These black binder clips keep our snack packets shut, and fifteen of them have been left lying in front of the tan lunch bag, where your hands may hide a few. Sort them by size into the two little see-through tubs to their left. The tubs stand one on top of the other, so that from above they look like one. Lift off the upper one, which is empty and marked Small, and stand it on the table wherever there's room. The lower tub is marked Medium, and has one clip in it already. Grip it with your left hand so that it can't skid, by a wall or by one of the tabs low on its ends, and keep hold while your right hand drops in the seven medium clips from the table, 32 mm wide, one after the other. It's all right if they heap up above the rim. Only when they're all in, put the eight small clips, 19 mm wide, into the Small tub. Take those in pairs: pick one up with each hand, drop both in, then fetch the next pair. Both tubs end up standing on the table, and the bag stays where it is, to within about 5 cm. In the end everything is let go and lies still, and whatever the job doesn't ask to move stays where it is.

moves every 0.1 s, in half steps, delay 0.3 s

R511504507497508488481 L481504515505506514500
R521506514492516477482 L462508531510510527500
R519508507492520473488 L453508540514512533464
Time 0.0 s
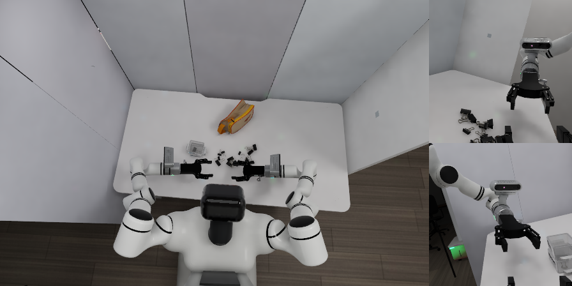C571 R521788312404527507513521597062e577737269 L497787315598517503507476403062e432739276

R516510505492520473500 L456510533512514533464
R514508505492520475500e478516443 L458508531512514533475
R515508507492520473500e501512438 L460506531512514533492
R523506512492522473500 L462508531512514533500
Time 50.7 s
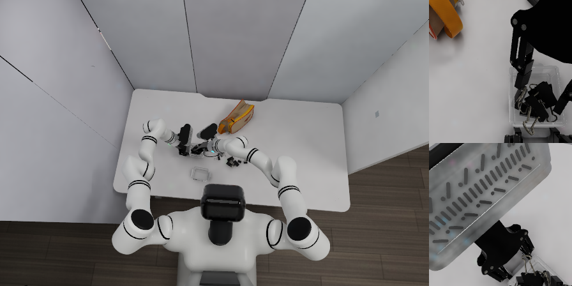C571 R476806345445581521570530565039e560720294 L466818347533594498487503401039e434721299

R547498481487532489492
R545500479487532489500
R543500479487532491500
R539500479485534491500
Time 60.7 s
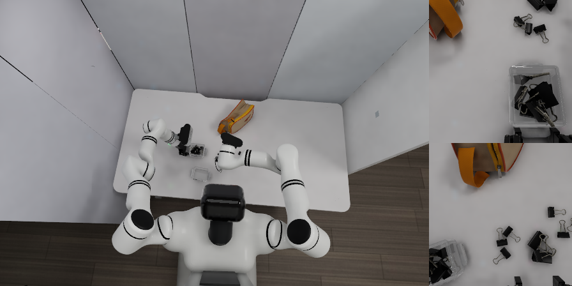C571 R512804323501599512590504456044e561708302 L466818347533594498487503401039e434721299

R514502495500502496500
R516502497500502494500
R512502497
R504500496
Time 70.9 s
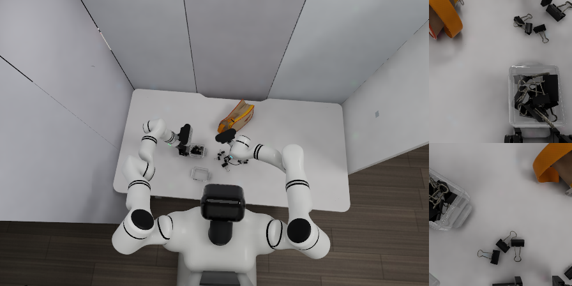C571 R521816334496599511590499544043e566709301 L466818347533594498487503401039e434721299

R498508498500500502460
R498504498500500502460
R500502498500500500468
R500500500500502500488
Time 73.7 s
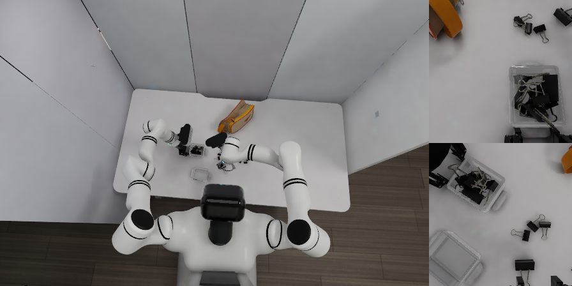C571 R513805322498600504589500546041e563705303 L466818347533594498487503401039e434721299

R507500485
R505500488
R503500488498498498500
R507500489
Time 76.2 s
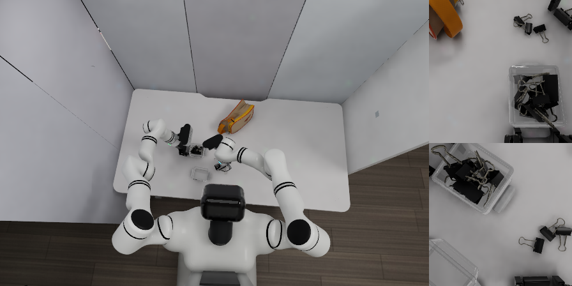C571 R511819324501600500588499547037e552713299 L466818347533594498487503401039e434721299

R498500500500498500469
hold
R498480500
R496460500
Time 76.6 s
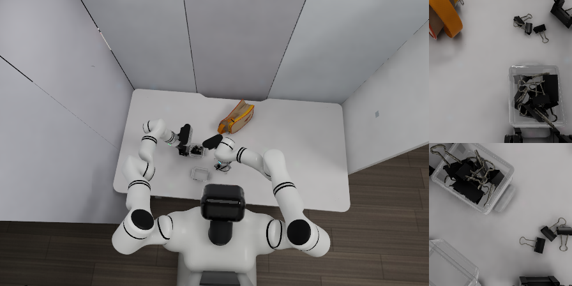C571 R510819324500600500588500547031e551713298 L466818347533594498487503401039e434721299

R493436513
R487422517e504448526
R491450515e501462518
R499482510
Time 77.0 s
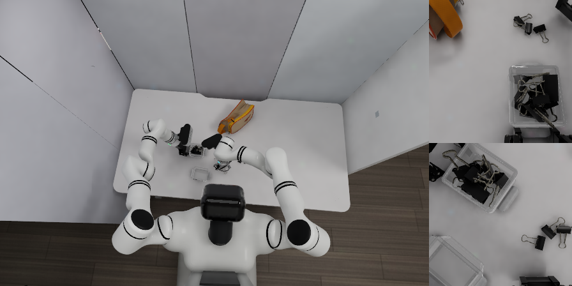C571 R509814323500600499588500548031e552710300 L466818347533594498487503401039e434721299

R504498502
R502500502
hold
hold
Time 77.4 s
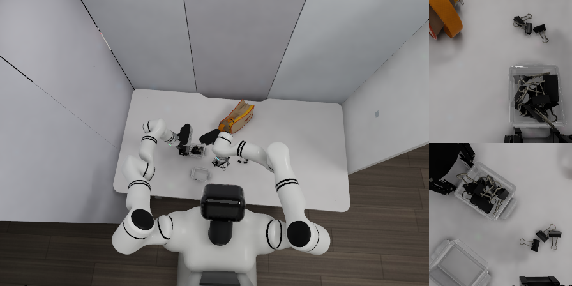C571 R508806325500600500588500548031e553705303 L466818347533594498487503401039e434721299

hold
hold
R481490511510488503490
R464478523520474505490
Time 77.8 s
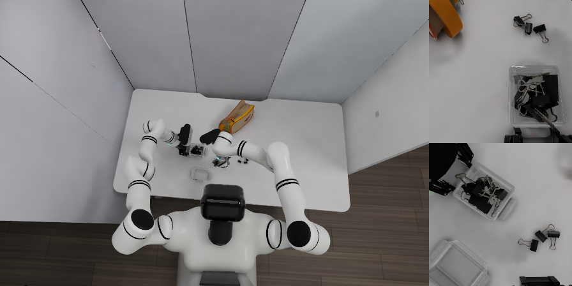C571 R508806325501600500588500548031e553704303 L466818347533594498487503401039e434721299

R458476529524470504490
R464480531526470504490
R464484529526468504490
R462484529524468504490
R462488529524470504490
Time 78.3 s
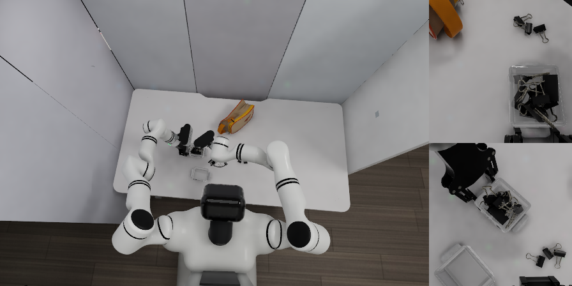C571 R502803329497599513578494562031e552702304 L466818347533594498487503401039e434721299

R464492527526470504490
R464494525526470504490
R462496523525468506490
R461500521523468506490
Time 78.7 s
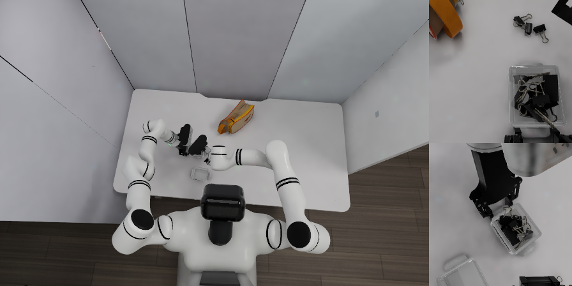C571 R494800334490595529563484576031e552701304 L466818347533594498487503401039e434721299

R461502521522470504490
R461502521524470504490
R459502521524468504490e513540485
R461504521522472504490e517546481
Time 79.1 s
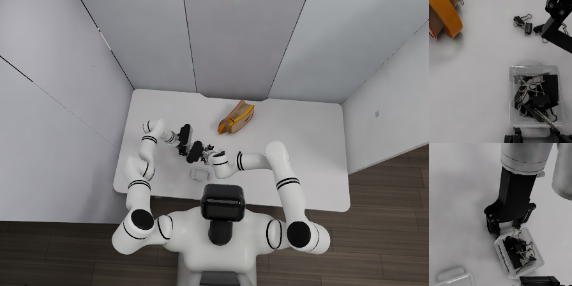C571 R487800340479588542545471584031e553703303 L466818347533594498487503401039e434721299

R467508516516478505490
R473506510514480503490
R479506510512484503490
R484510507508488503490
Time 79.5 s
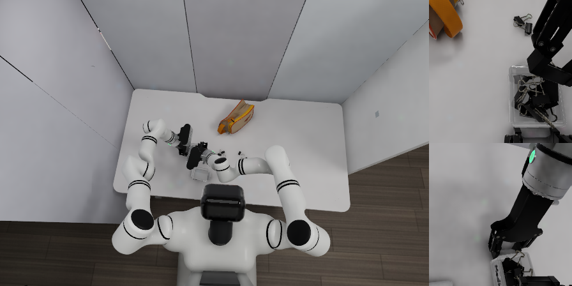C571 R479800344467580550528457586031e555709301 L466818347533594498487503401039e434721299

R488510505506492502490e509528483
R490508503506492502490e507530483
R490510501504494502490
R492508505504494502490
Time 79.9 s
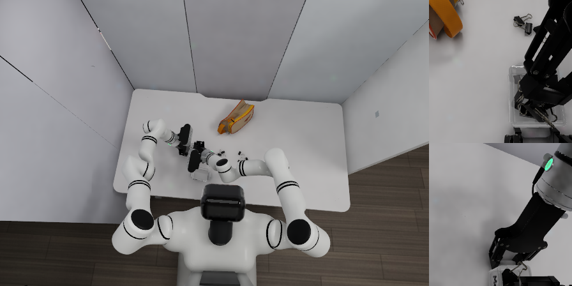C571 R475801347460575553519450585031e555712299 L466818347533594498487503401039e434721299

R490506503504494502490
R494508500504496500514
R498506498502498500509e503516490
R498504496500500500508e505514492
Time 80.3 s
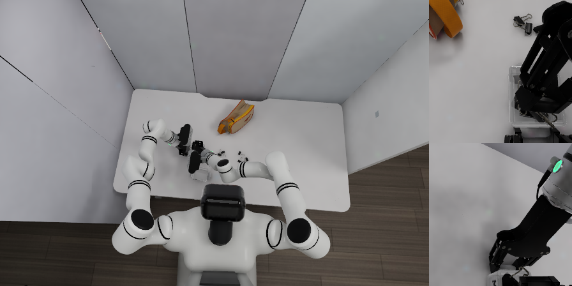C571 R473802348457572553515447584031e556715297 L466818347533594498487503401039e434721299

hold
hold
hold
hold
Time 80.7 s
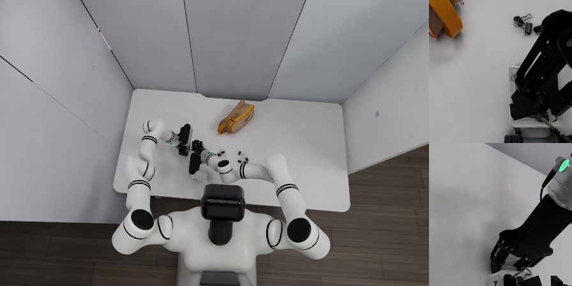C571 R473803348456572554514446583039e556717296 L466818347533594498487503401039e434721299

R506484502496502502500
R512466499492504501500
R534466501492506501493 L498500498500500502514
R550474500492508501493 L498500498500500502514
R564488501490510499495 L500500498500500500512
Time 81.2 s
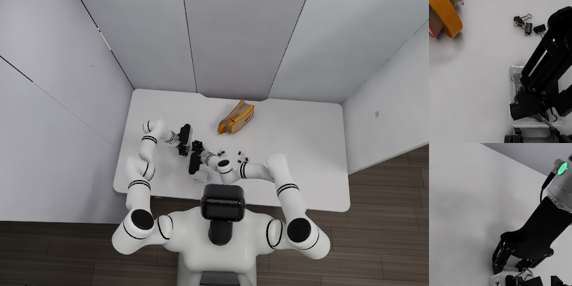C571 R473802347456573552515449584039e558716297 L466818347533594498487503401039e434721299

R566492499488510499500e556496498 L504498502
R564496497488510499500e556502492 L490470503
R562502495488512501500 L478442504500496500500
R542500499492508501500 L472450506
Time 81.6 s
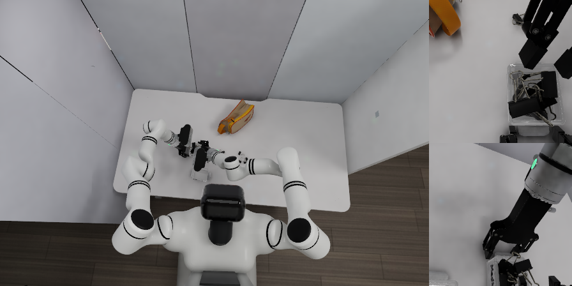C571 R482797345458576549519454587033e566711300 L465819347532595498487502401051e433721299

R544500499490508501500 L478450502498484504481
R554500492488508501500 L486436501496470504481
R540500499492506499500 L490454503500482502487
R540500499492506499500 L502464496498480504500
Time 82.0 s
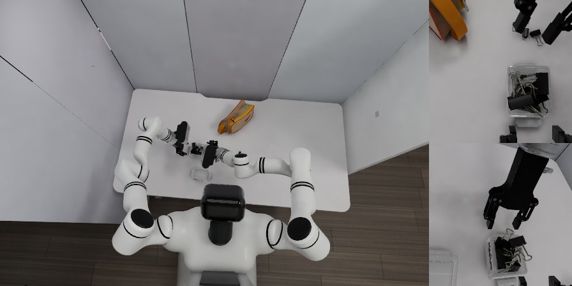C571 R492797344460580546524461589033e574711299 L463810347532595498492501400048e428721297

R548498492488508501500e537494489 L520454493496468504500
R564500493486510501500e547492487 L535448491498468504500
R568504491486512499500 L537456487496468504500
R564500493486512499500 L545464487494468504500
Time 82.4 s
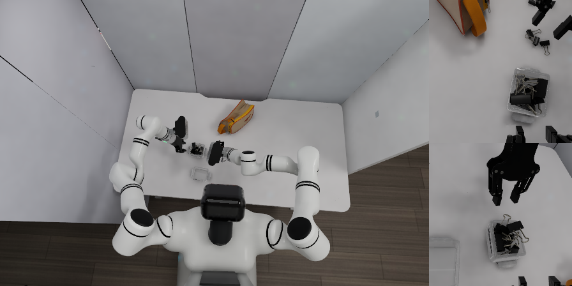C571 R500796343462583541528468590033e580707299 L463800346530595502511499401033e424723294

R562500493486512501500 L551472486496468504500
R564500493486510501500 L557482486496468504500
R564500491486510501500 L559492482496468502500
R562502495488512501500e537484483 L559494484496468502500
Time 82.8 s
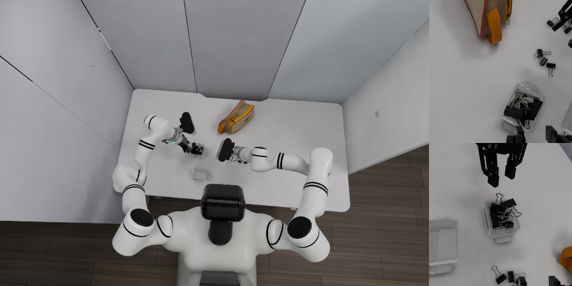C571 R512797341465587535535477591033e589704297 L470792344526596505537495407033e427725294

R562506493488510499500e535490481 L561496483496468504500
R562514491486510499500 L561500483496468504500
R562516491486512501500 L563504483496468502500
R556524492488512501500 L559516484496468504500
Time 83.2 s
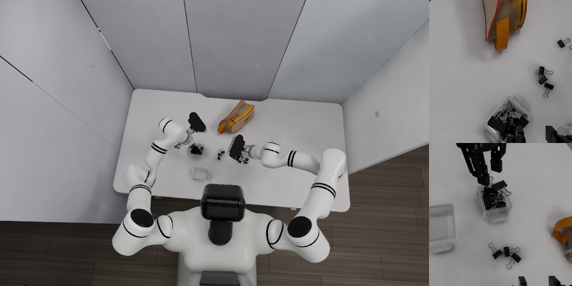C571 R524797339467590529541486590033e596700294 L481791341521597508560493420033e435727293

R554530492488510501500 L557526484496468504500
R540528493490508501500 L551532486498470502500e526498502
R530524496492508501500 L539532491498476502500e512494505
R518518497494504500500 L526526498498482500500
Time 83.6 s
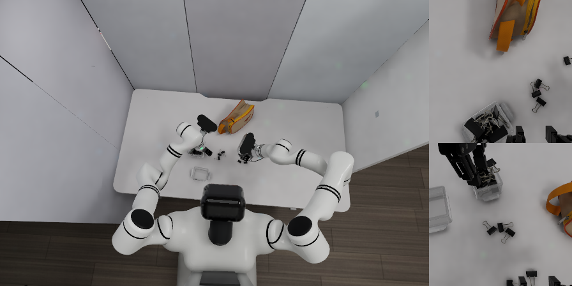C571 R536801337468592523546494588033e600699291 L491794337516598509578493438033e446729293

R510512495 L518514501500488500500
R506508496e503514492 L520512497500492500500
R506508498498502502500e503514492 L518512499500490500500e497488514
R508510495 L516512499500492500500e491484517
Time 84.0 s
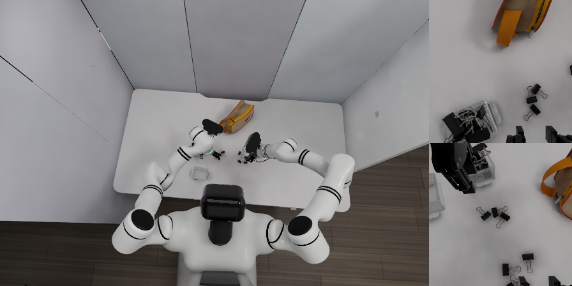C571 R542806337469593520550498587033e601700290 L498800335512599509588493452033e450729293

R504506498 L511506507502494500500
R502504498 L509504507502494500500
R502504500498502500500 L512506501500494498500
R502504498 L512506499e495486512
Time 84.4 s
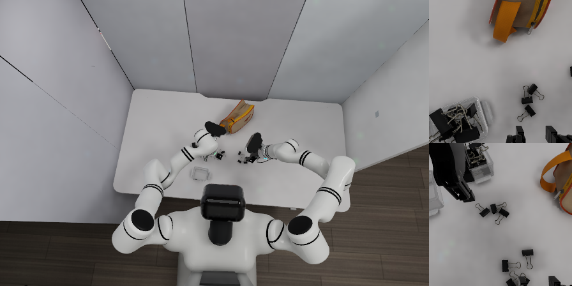C571 R543807336469593519551499586033e602702288 L500803334511599508590494458033e451727295

R502504498 L510506501502494500500e493484517
L507500508
L504498506
L504496504
